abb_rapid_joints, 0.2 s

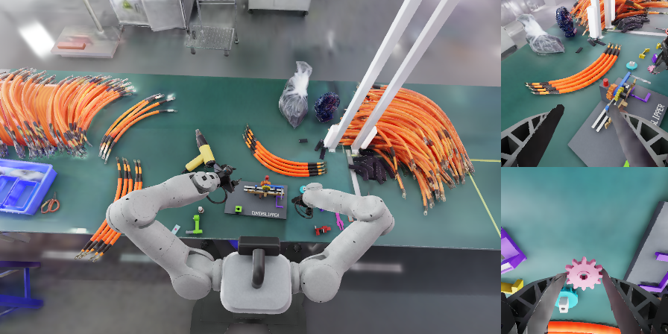R joints 22 -45 -63 -102 -43 -19 25, 428 -255 54, 25 3 -97, -10 99 0, 46. L joints -58 -52 78 -121 -102 -7 -3, 468 94 289, 55 -55 -62, -80 -57 -20, 58. Camera -104 26 1395, 48 0 -88, 3 -100 1
T_ROB_R: MoveAbsJ [22.1,-44.8,-63.5,-101.8,-43.0,-18.9,24.8], vmax, fine, tool0;
T_ROB_R: g_MoveTo 46.1;
T_ROB_L: MoveAbsJ [-57.7,-52.1,78.3,-120.6,-102.3,-7.4,-2.6], vmax, fine, tool0;
T_ROB_L: g_MoveTo 58.4;

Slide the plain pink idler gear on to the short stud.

T_ROB_R: MoveAbsJ [23.3,-44.4,-63.7,-102.5,-42.7,-19.3,25.3], vmax, fine, tool0;
T_ROB_R: g_MoveTo 0.2;
T_ROB_L: g_MoveTo 58.9;
